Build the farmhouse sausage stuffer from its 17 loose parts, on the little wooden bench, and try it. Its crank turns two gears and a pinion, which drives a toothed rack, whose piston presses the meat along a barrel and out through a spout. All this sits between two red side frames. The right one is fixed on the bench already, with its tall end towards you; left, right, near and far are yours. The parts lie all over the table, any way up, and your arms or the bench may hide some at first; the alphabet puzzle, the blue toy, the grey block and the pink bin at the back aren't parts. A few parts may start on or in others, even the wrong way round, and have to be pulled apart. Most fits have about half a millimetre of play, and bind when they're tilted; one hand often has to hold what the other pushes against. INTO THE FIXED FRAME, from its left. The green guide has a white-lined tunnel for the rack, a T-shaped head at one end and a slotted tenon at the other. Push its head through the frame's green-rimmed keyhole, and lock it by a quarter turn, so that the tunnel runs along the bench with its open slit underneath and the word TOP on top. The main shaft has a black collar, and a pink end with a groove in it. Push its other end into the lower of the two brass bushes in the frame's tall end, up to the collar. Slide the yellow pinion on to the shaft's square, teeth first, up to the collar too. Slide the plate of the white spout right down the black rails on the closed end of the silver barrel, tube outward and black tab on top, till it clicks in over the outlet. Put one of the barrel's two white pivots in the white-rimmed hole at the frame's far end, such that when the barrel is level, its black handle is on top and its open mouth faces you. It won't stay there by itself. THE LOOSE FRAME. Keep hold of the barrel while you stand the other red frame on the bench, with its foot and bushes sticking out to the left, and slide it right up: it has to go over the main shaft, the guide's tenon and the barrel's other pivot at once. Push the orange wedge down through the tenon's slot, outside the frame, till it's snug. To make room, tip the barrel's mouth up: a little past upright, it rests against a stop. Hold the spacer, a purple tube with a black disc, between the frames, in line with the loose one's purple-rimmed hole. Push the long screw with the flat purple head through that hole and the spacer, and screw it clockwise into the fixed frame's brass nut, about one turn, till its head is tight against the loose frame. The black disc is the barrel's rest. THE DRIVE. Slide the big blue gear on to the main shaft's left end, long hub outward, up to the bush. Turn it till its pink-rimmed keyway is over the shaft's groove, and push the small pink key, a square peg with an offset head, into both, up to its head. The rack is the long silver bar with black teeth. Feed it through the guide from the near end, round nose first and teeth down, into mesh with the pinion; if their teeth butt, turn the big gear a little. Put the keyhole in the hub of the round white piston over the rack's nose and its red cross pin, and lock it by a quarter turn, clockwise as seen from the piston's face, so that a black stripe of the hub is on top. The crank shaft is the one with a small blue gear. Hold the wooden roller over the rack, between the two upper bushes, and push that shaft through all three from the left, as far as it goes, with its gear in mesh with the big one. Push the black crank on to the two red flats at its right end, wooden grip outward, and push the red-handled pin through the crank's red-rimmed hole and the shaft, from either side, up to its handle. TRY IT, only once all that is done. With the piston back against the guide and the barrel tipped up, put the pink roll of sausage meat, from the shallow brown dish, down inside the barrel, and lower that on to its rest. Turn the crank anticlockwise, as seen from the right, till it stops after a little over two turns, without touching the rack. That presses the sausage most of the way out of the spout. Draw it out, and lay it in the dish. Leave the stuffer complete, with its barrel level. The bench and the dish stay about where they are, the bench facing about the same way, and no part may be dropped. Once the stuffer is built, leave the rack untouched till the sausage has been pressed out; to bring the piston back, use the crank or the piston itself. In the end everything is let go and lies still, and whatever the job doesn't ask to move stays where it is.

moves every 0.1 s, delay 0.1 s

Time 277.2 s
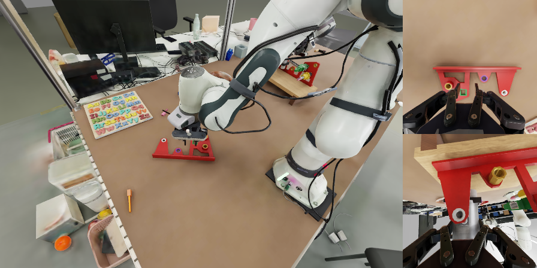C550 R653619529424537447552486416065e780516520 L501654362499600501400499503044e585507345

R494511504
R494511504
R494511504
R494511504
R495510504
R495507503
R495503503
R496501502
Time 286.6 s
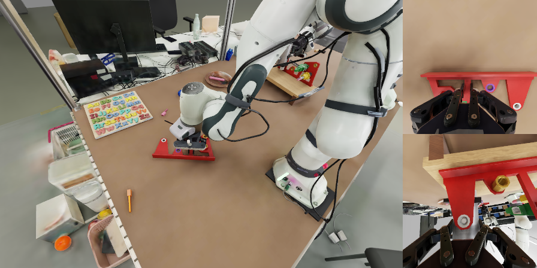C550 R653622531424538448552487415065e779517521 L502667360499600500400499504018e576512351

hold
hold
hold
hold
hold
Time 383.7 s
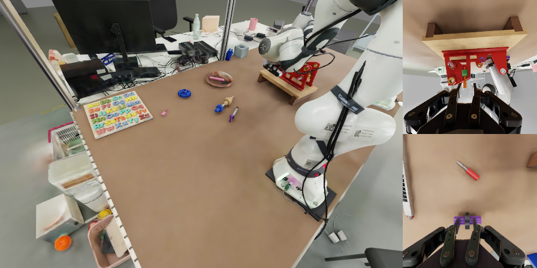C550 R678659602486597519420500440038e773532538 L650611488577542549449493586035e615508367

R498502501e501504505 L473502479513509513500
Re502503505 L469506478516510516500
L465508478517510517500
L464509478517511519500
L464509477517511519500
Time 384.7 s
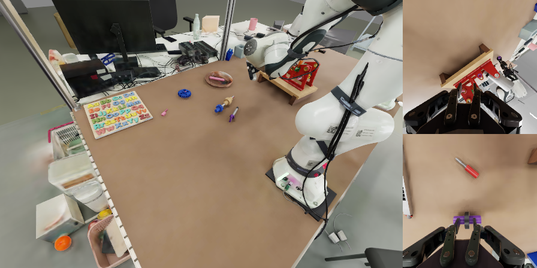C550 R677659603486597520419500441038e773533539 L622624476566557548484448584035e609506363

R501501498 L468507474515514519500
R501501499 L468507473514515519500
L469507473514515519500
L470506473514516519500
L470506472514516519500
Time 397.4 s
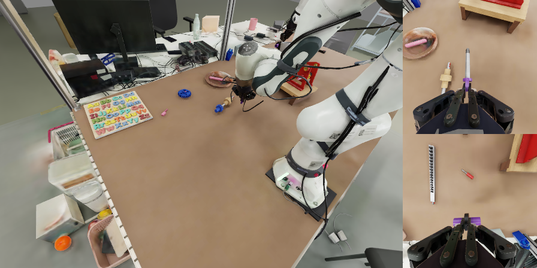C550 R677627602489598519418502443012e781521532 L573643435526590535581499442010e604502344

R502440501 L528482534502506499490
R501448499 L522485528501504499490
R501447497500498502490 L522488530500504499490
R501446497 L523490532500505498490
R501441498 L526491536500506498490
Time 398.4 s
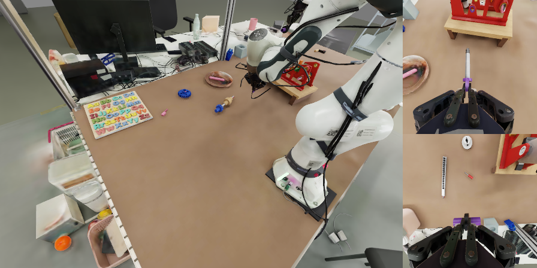C550 R677598602489598519418502444012e786516527 L593638455533589531569500427010e608503353

R501448497 L521493534501503498490
R500448494 L522493535501504498490
R499443491 L526492539501505498490
R500451491500498502490 L520492533501503498490
R499451485499498501490 L520495534501503498490
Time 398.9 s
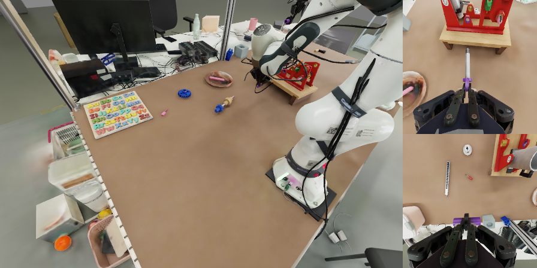C550 R677585602490598518417502444012e787515527 L602637465536589529563500422010e610505360

R499452479 L521496536501504498490
R497449474498498501490 L525497540501505498491
R497456477 L519496534501504498490
R497461471498499501490 L520498535501504498490
R497466465498500501490 L520499537501504498490
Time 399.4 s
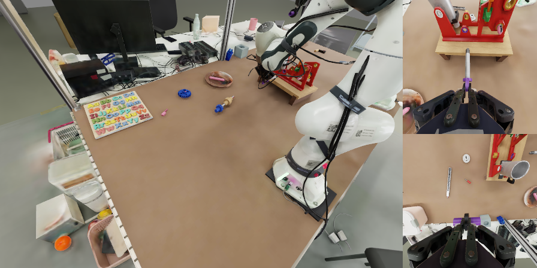C550 R676571595492598516418502443012e786514525 L614638477540588526555500417010e613509369

R496468458498501501490 L524499541501505498491
R497472465e506493491 L518498534501504498490
R498476462498502501490e507493490 L509497525
R500480461498502500490 L500495515
R500482458499502499490 L496492509
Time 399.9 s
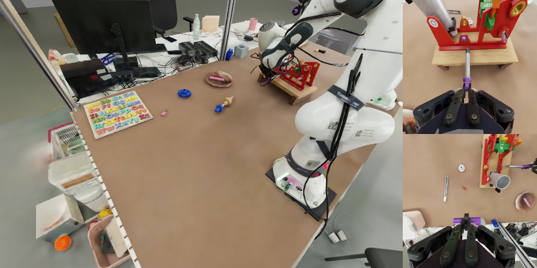C550 R674565581493599512418501443012e786513522 L622640486542587523549499413010e615513377

R501484468 L495489506
R500484465500502500490 L495488505
R501485461499502500490 L495488505
R500486454499502500490 L495489505
R501487463 L495489504
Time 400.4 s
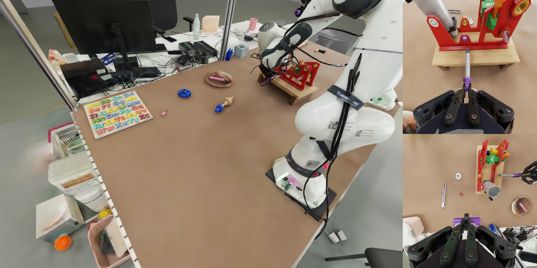C550 R672564568496600508417501445012e786513519 L622641487542587523549499413010e615514378

R502488462499502500490 L495489504
R503489459499502500490 L495489504
R502490453498502500490 L495489504
R502490463 L495489504
R503490462499502500490 L495490503
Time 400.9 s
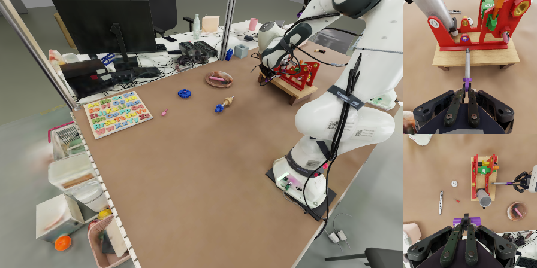C550 R670564553498600505416501446012e785512516 L622640488543587524549500413010e615514378

R503490459499502500490 L495492501
R501491453498503499490 L497494500
R502491463 L499496498
R501494462499502500490 L501497498
R500497461498502500490 L501498498
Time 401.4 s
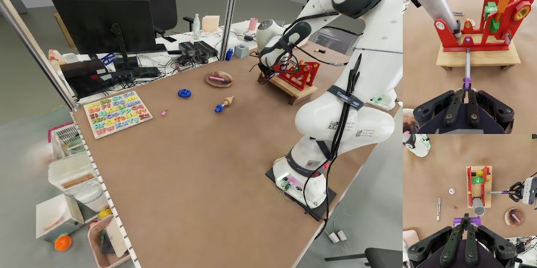C550 R669564538501600502415502448012e784511513 L621639489543587525550499414010e615514378

R500500455498502500490 L501498498
R500498465 L501498498
R500506467499502501490 L501498498
R500514469498502501490 L501498498
R499521467498502501490 L501499498
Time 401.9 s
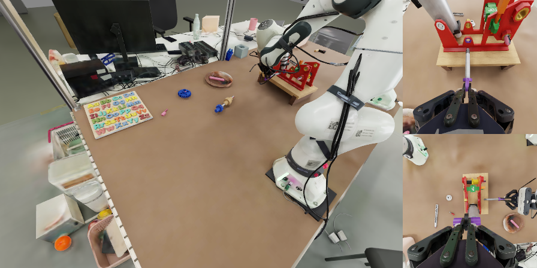C550 R668567525504600499414503449012e783511511 L621638489543587525551499414010e615514378

R497515475499501502490 L501500497
R496520481500501503490 L501501497
R495526486500501504490 L501501497
R495534487499502504490 L501501497
R496525490499501504490 L501501497
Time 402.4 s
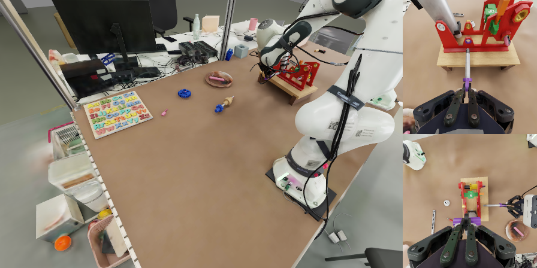C550 R668578517507600497413505450012e783511511 L621638489543587525551499414010e615514377

R497527494500501504490 L501501497
R496530497500501505490 L501501497
R496536499500501505490 L501501498
R497527501500501505490
R497529502500501505490
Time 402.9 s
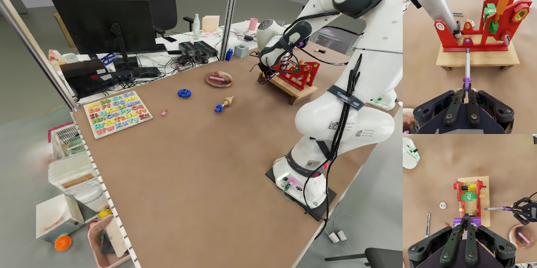C550 R668593515508600495413504450012e783511511 L621638489544587525551499414010e615514377

R496531502501502505490
R496533502501501505490
R496533502501501504490
R495532503502501504490
R494520504502500505490
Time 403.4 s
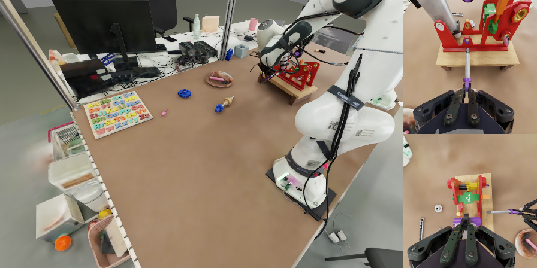C550 R669607514508599493413504451012e781513513 L621638488544587524551499414010e615514377

R493514504503500505490
R493510504503500505490
R493509504503500505490
R493511504503500505490
R492506504503500505490
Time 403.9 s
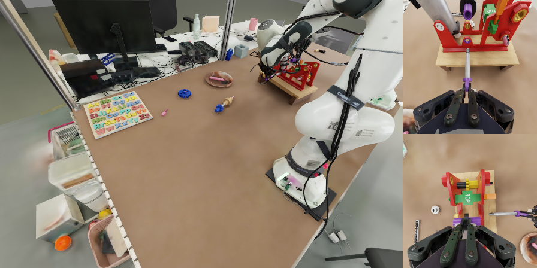C550 R670616514508599493413504451012e780514515 L621638488544587524551499414010e615514377

R492506504503500505490
R492504503503500505490
R492504503503500505490
R492501503503500505490
R492501503503500505490
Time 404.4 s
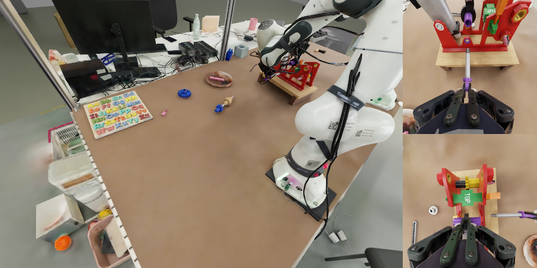C550 R670621514508599493413504452012e779515516 L621638488544587524551499414010e615514377

R491501504503500505490
R492502504503500505490
R492503504502500505490
R492500503502500505490
R491497503503500505490
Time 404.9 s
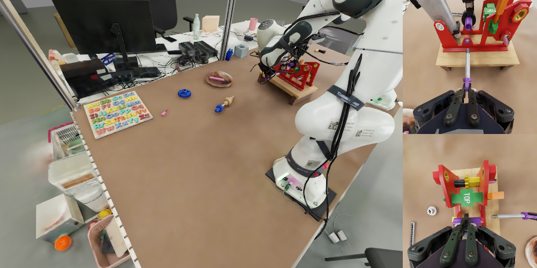C550 R670624514508599493413504452012e778516517 L621638488543587525551499414010e615514377

R491495503503499505490
R491493503503499505490
R491493504503500505490
R491493504503500505490
R491493504503500505490
R491493504502500505490
R491493504502500506490
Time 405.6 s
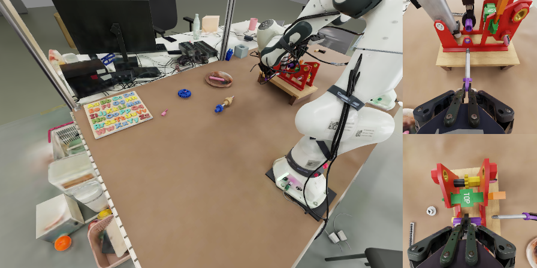C550 R670624514508599493413504452012e778516517 L621638489543587525551499414010e615514377

R494493503502500504490
R496494503502500504490
R497494503502500503490
R497494503502500503490
R498494503502500503490
R498494503502500503490
R497494503502500503490
R498494503502500503490
R498494503502500503490
R498494503502500503490
R498494503502500503490
R498494503502500503490
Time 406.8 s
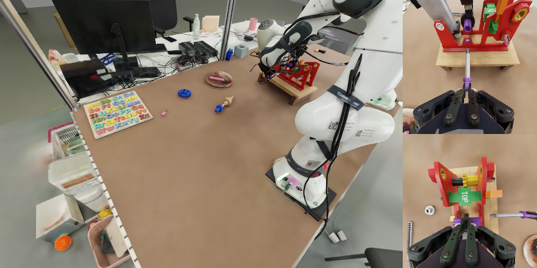C550 R668624514506600493412502452012e778516517 L621638489543587525551499414010e615514377

R499494503502499503490
R501495503
R502496503
R502497503
R502498503
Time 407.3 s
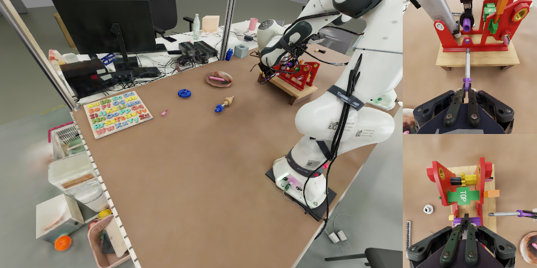C550 R667623514504600494413501452012e778515517 L621638489543587525551499414010e615514377

R502498503
R502498503
R502498503
R502498503
R502498503
R501498502
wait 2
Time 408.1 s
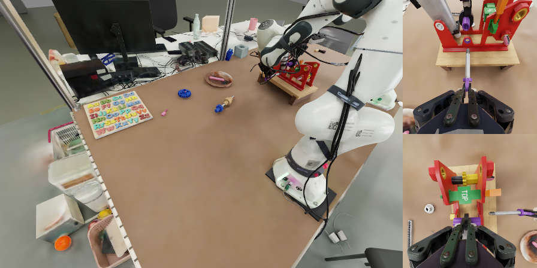C550 R668623515504600495412501452012e779515516 L621638489543587525551499414010e615514377

hold
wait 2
R500504499496499504490
R500507498493498508490
R502508498493498508490
R504507497494499506490
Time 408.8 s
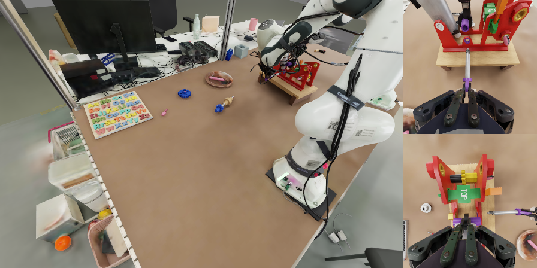C550 R667624516499600493413495450012e780514516 L621638489543587525551499414010e615514377

R504505495496500503490
R503503493497500502490
R501502493
R501502494
R501502494
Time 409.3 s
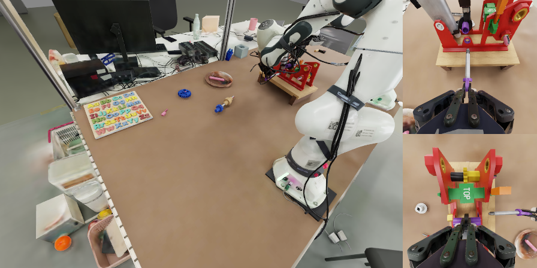C550 R668627516495599491414491450012e782513517 L621638489543587525551499414010e615514377

R500503495
R500502495
R500501495
R500501496
R500500496
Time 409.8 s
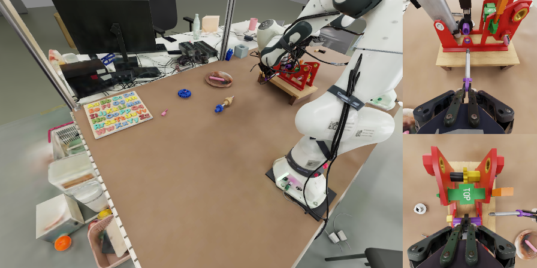C550 R668628516494599491414490450012e782513517 L621638489543587525551499414010e615514377

R500500496
R500500497
R499500497
R499500497
R499500497
R499500497
R499500497
R499499497
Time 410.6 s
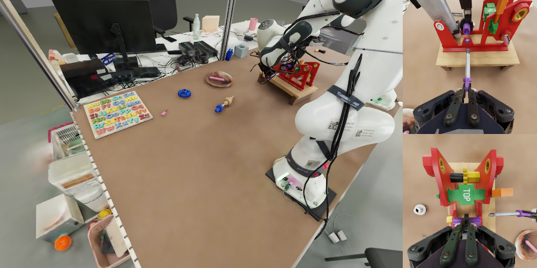C550 R668628515494599490414490450012e782513517 L621638489543587525551499414010e615514377

R499499498
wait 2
R500500500
R502500501
R503500502
R504499502
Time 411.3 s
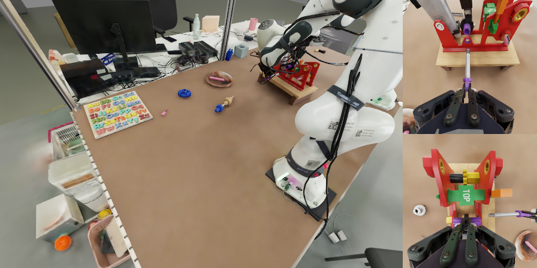C550 R668628515494599489414490450012e782513517 L621638489543587525551499414010e615514377

R504499502
R505500502501500499490
R505500502502500497490
R504501502503500496490
R504502502504500494490
R503503501505500492490
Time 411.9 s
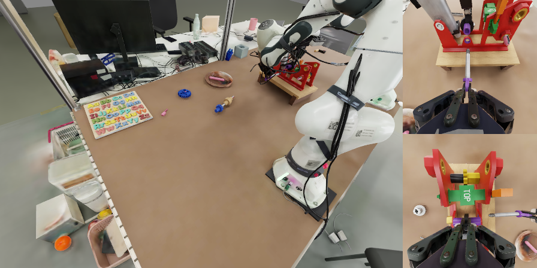C550 R668628515495599488414489450012e782513517 L621638489543587525551499414010e615514377

R502504502506501491490
R500505503506502491490
R499507505506502491490
R498507505505502491490
R498508506504502493490
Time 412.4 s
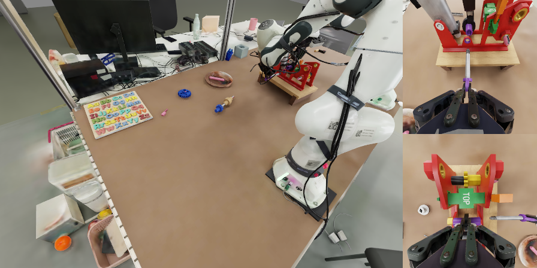C550 R669628514501600492415497448012e780515517 L621638489543587525551499414010e615514377

R498509506504502494490
R498509507503503496490
R498508506503503496490
R498506506503503496490
R498505506504502497490
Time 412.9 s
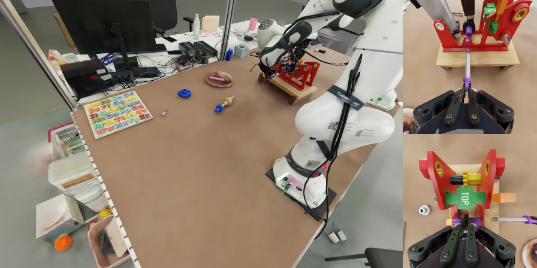C550 R669630513504600493415499448012e778517518 L621638489543587525551499414010e615514377

R499504506504502497490
R499503506503502497490
R499503506503502497490
R499503506503502497490
R499503506503502497490
R499503506503502497490
R499503506503502497490
